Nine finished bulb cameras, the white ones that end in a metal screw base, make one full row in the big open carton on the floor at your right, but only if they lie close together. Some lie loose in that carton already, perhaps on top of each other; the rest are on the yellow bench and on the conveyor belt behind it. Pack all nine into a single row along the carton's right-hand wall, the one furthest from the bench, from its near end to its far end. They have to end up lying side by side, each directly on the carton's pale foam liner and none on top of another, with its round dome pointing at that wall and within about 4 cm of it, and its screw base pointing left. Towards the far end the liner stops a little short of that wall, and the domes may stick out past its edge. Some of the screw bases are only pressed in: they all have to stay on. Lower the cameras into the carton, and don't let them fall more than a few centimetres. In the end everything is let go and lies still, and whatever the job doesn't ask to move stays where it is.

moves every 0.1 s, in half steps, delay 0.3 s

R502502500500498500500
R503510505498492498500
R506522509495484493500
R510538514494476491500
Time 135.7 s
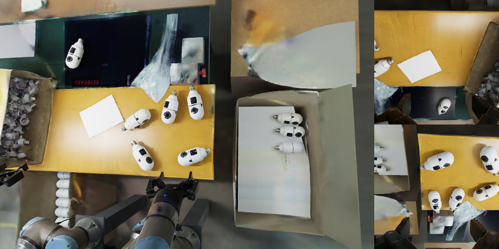C579 R455698225498588547400498499088 L303700228501589546400500501088

R513548517492470488500
R515560521490462486500
R512570523489454484500
R512580524487448483500
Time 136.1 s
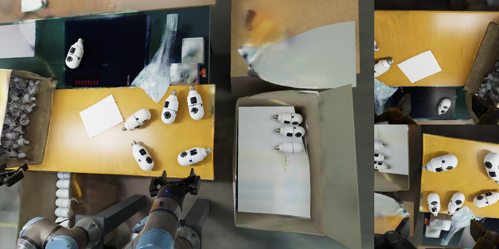C579 R456703227497590544401502489088 L303700228501589546400500501088

R510586522487444483500
R508594524487438481500
R504600521487434481500
R501604518487432483500
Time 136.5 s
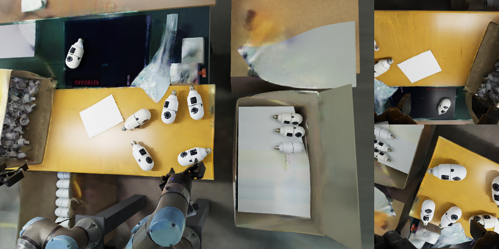C579 R458715231494593536409510460088 L303700228501589546400500501088

R498606514486432485500
R492608509486430487500
R489608506486428487500
R487606502488430490500
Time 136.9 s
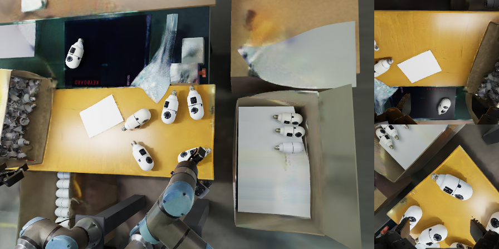C579 R459733235492596525434514426088 L303700228501589546400500501088

R486602499489432492500
R485596495489434494500
R483588493489438494500
R483580491491444494500
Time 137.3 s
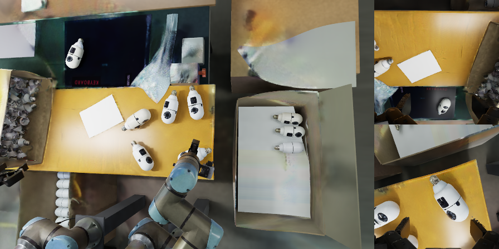C579 R457753236491599513473510404088 L303700228501589546400500501088

R484570489491450496500
R484560489492456499500
R488548490494466499500
R492538490496474499500
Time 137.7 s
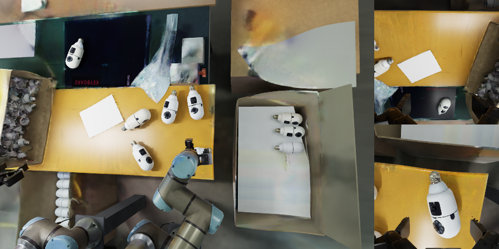C579 R454768234491600503512504401088 L303700228501589546400500501088

R495522493496484499500
R496510497498492500500
hold
hold
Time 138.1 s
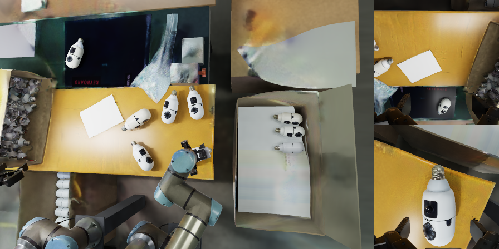C579 R452777232492600498532500405088 L303700228501589546400500501088

hold
hold
R500508500
R500516500
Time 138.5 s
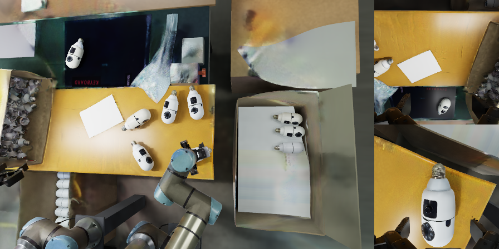C579 R452777232492600497534500406088 L303700228501589546400500501088

R498522500
R498522500
R498522502
R498524502
R498524500
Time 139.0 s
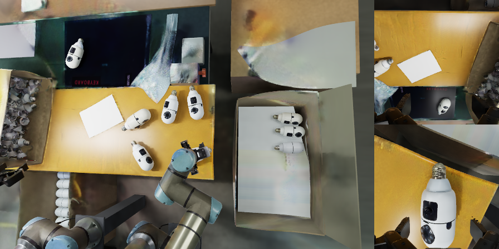C579 R452780232492600497534500406088 L303700228501589546400500501088

R498524498
R498520500
R500518500
R498516500
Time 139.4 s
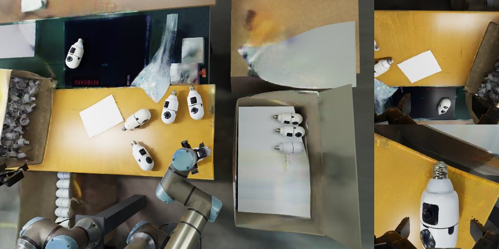C579 R451784232492600497534500406088 L303700228501589546400500501088

R498516498
R498516500
R500514500
R500512500
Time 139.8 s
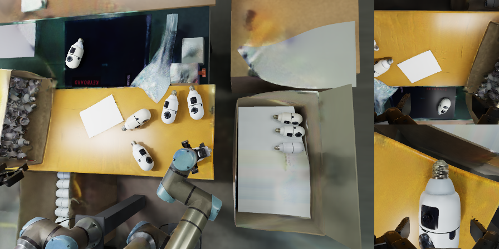C579 R451787232492600497534500406088 L303700228501589546400500501088

R500510500
R498510500
R498510500
R498510500
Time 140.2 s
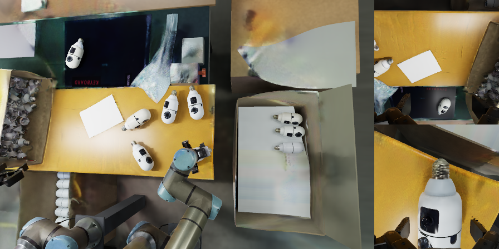C579 R451790232492600497534500406088 L303700228501589546400500501088

R500508500
R500506500
R500506500
R500506500
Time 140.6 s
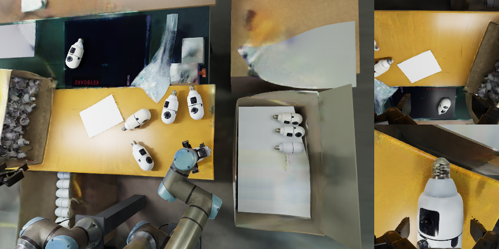C579 R451791232492600497534500406088 L303700228501589546400500501088

R500506500
R498506500
R498506498
R498506498
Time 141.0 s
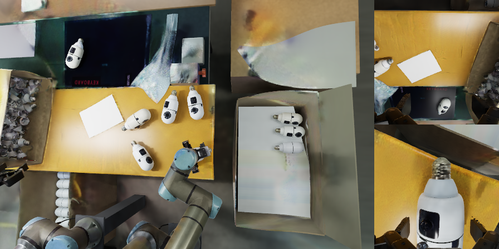C579 R451792232492600497534500406088 L303700228501589546400500501088

R500506500
R500506500
R500506500
R500506500
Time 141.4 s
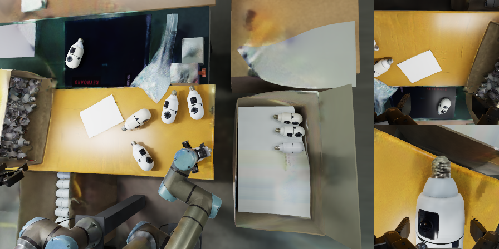C579 R451793232492600497534500406088 L303700228501589546400500501088

R500504500
hold
hold
hold
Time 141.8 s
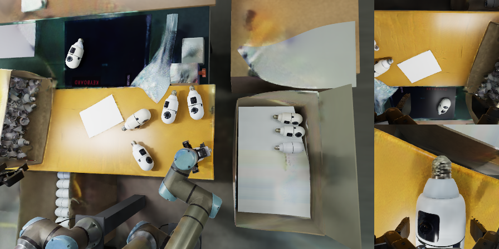C579 R451794232492600497534500406088 L303700228501589546400500501088

hold
R500500500500500500460
R500500500500500500460
R500500500500500500460
R500500500500500500460
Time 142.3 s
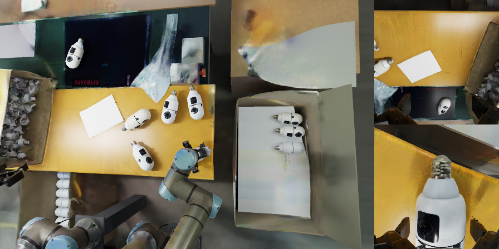C579 R451794232492600497534500406087 L303700228501589546400500501088

R500500500500500500460
R500500500500500500460
R500500500500500500460
hold
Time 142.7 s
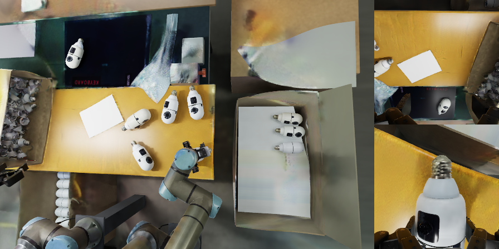C579 R451794232492600497534500406069 L303700228501589546400500501088

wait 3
R500490500
R500478500
R502468502
R501466504
R502466502
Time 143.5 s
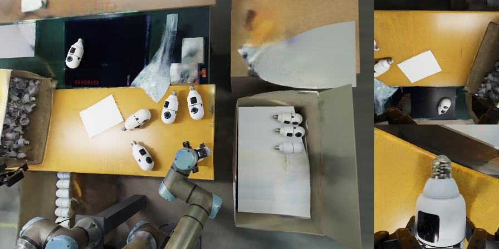C579 R450794232492600497534500406069 L303700228501589546400500501088

R502466502
R502476502
R502488502
hold
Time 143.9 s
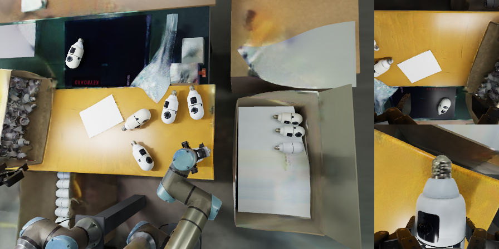C579 R450788232492600497534500406069 L303700228501589546400500501088

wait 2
R504498503500502500490
R506498503500510500490
R511500504498520500490
R517502505498530500490
R525502507496538499490
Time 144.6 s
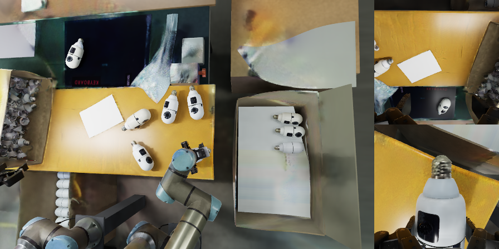C579 R451786232492600497533500406069 L303700228501589546400500501088

R530500505496546499490
R533500506494554499490
R535502506494560497490
R539502507494566497490
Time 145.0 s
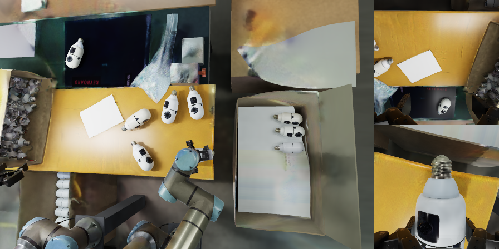C579 R454786233492600497514498401069 L303700228501589546400500501088

R541502507494568497490
R546502506494570499490
R546502504494572499490
R546502502494572499490
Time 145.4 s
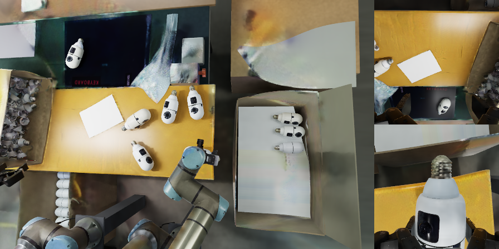C579 R461786234492600497476495403069 L303700228501589546400500501088

R544502504494570497490
R542504503492566497490
R540504501494564497490
R538502501494560499490
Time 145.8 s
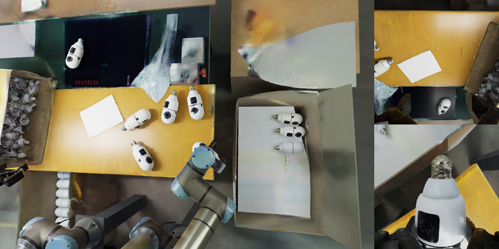C579 R469786235492600497436493424069 L303700228501589546400500501088

R535502500496554499490
R530502501496546499490
R525504498496536499490
R518502499498526500490
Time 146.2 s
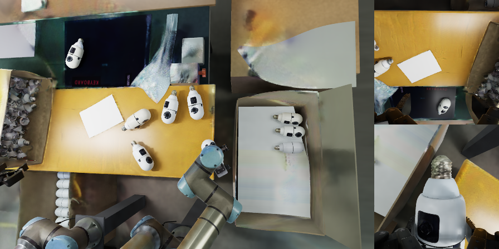C579 R476786235492600497411492455069 L303700228501589546400500501088

R510502500498516500490
R504502501500508500490
hold
hold
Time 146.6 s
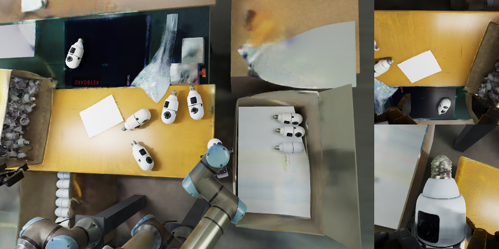C579 R480786235492600497404491475069 L303700228501589546400500501088

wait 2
R506504501500502500490
R525512511498510498490
R553524522498522498490
R585536534499536496490
R613552539501546496490
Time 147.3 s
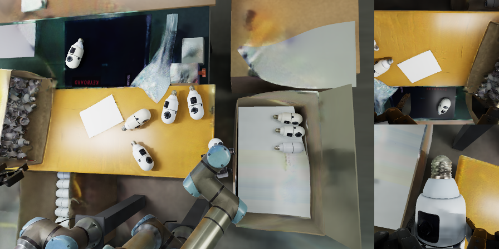C579 R481787236492600497403491478069 L303700228501589546400500501088

R635568541499554494490
R654588536499562494490
R668606528499570494490
R678624516501574494490
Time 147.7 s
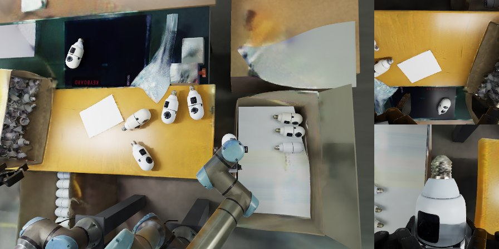C579 R497794241494600498400494501069 L303700228501589546400500501088

R684638505501578492490
R683652488501580492490
R676664471501580492490
R663672454501578494490
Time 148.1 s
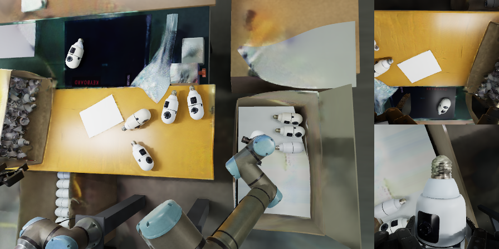C579 R528814246497600500410498544069 L303700228501589546400500501088

R647676441501576494490
R628672434501574494490
R606666428503568494490
R586652428503562494490
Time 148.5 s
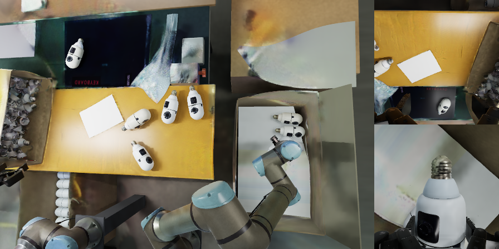C579 R559843240503600501442501582069 L303700228501589546400500501088

R567634431503552494490
R549610440501544496490
R535582453500532498490
R519550471500520498490
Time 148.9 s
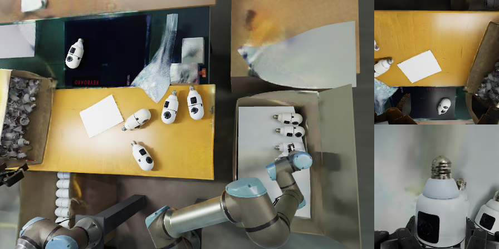C579 R578873228506600501481501598069 L303700228501589546400500501088

R508522487500508498490
R501506496
hold
hold
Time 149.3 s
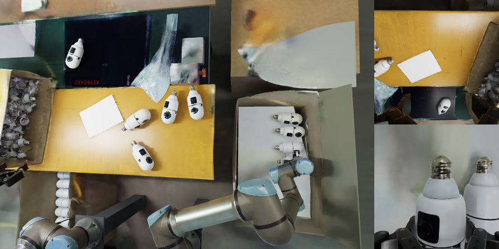C579 R584886220508600500500500600069 L303700228501589546400500501088

hold
R492506497
R487510494
R481514491
R481514491
R489518494
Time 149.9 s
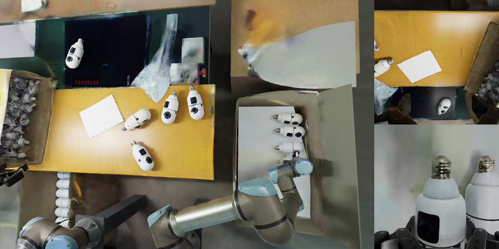C579 R583887220509600500501500600069 L303700228501589546400500501088

R496520497
R502522498
R502520500
R502520500
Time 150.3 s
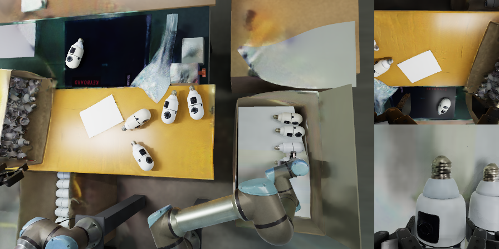C579 R581890218508600500501500600069 L303700228501589546400500501088

R502520500
R504518501
R504516501
R503512507
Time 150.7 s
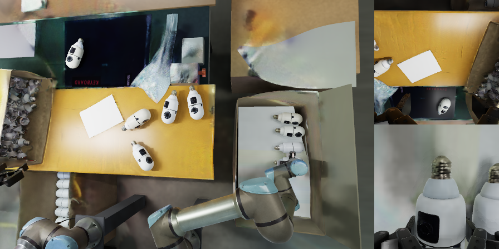C579 R580894218508600500501500600069 L303700228501589546400500501088

R502508513
R502504521
R502502523
R502500523
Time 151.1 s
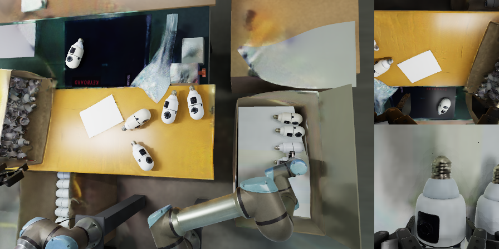C579 R581897219508600500501500600069 L303700228501589546400500501088

R502500523
R502500523
R502500525
R501498527
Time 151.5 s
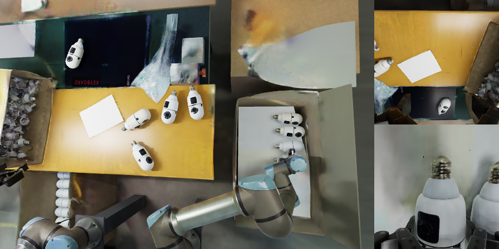C579 R581897222509600500501500600069 L303700228501589546400500501088

R501498529
R501500529
R501500529
R503500529
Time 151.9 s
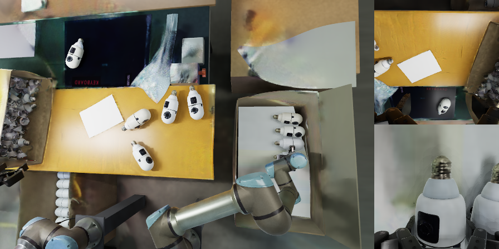C579 R581897227509600500501500600069 L303700228501589546400500501088

R501500529
R500500520
R501500518
R501498518
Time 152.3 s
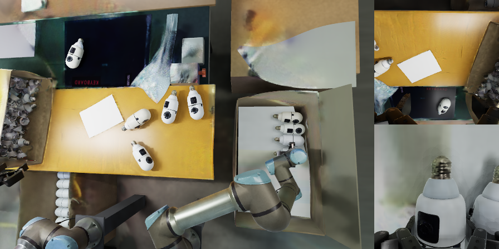C579 R581897232509600500501500600069 L303700228501589546400500501088

R502498521
R500498520
R503500519
R501500516
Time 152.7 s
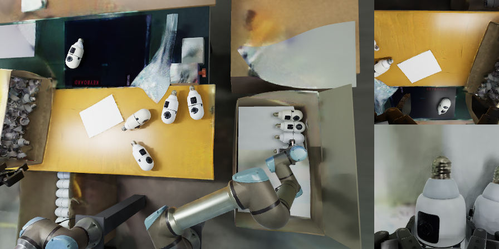C579 R581897235509600499501500600069 L303700228501589546400500501088

R501500514
R500500510
R500500510
R501500508
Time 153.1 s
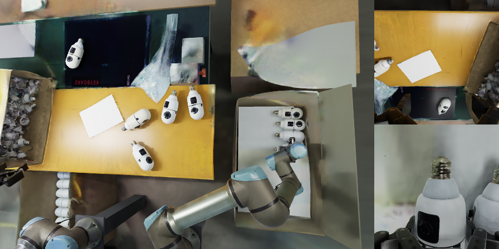C579 R581897238509600499501500600069 L303700228501589546400500501088

R500498510
R500500510
R500500510
R502500511
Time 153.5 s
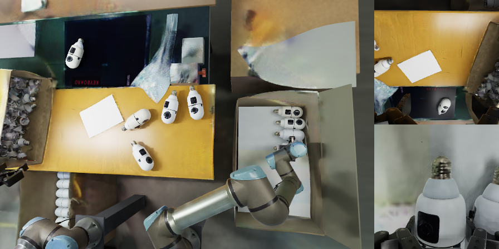C579 R581897239509600500501500600069 L303700228501589546400500501088

R501498508
R501498506
R501500506
R503500507
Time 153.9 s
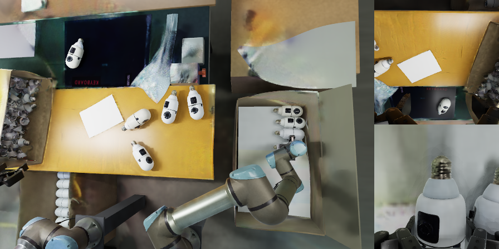C579 R581898241509600499501500600069 L303700228501589546400500501088

R503500509
R501500506
R501500506
R503502507
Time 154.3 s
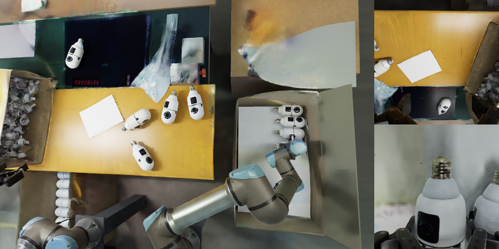C579 R581898242509600500501500600069 L303700228501589546400500501088

R503502507
R503500509
R501500506
R501500504
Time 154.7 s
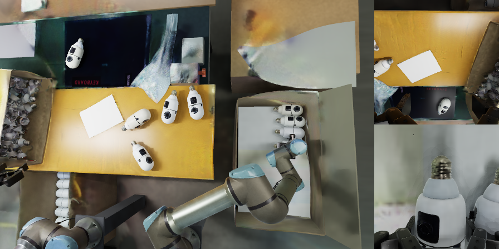C579 R581898242509600500501500600069 L303700228501589546400500501088

hold
hold
hold
R500498502500500500514
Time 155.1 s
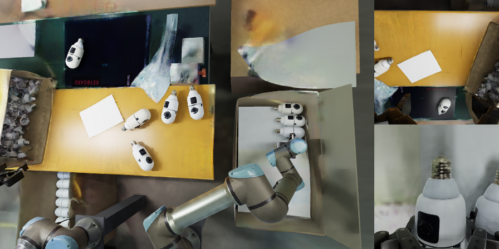C579 R581898243509600500501500600069 L303700228501589546400500501088

R500498502500500500508
R500500500500500500508
R502498500500500500505
hold
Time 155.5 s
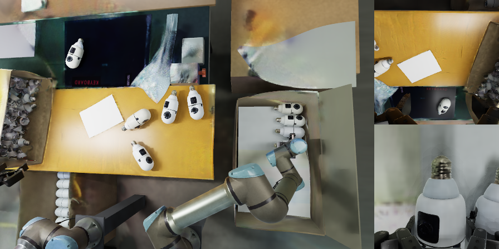C579 R581898243509600499501500600070 L303700228501589546400500501088

hold
hold
hold
hold
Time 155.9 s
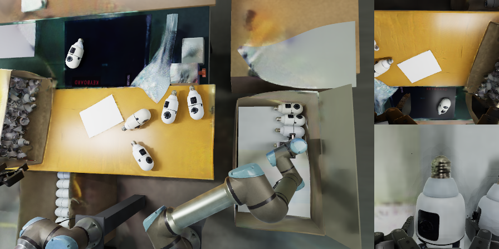C579 R581898243508600499501501600076 L303700228501589546400500501088

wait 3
R500490500
R498480500
R496474499
R494474499
R494474499
R494474499
R494474501
